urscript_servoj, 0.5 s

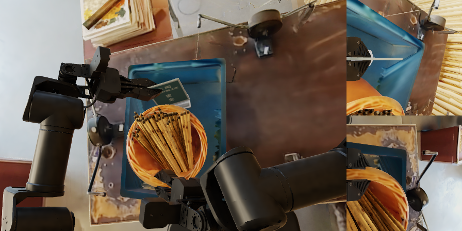R joints -60 -26 73 -128 -89 64 -40, 308 141 177, 29 59 -75, 95 -26 17, 16. L joints -62 32 -50 -55 17 21 -82, 568 123 166, -4 -75 -67, -98 -10 17, 4. Camera 298 -46 870, 25 17 -95, -13 -97 -21
servoj([-1.0467, -0.4458, 1.2806, -2.2322, -1.5507, 1.1092, -0.7021]) # right
rq_move(218) # right
servoj([-1.0894, 0.5506, -0.8725, -0.9541, 0.2912, 0.3715, -1.4304]) # left
rq_move(245) # left

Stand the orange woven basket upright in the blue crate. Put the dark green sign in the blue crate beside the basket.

servoj([-1.0429, -0.4514, 1.2898, -2.2392, -1.5297, 1.1046, -0.6740]) # right
rq_move(136) # right
servoj([-1.0651, 0.5033, -0.8822, -0.8310, 0.2742, 0.2663, -1.4154]) # left
rq_move(151) # left
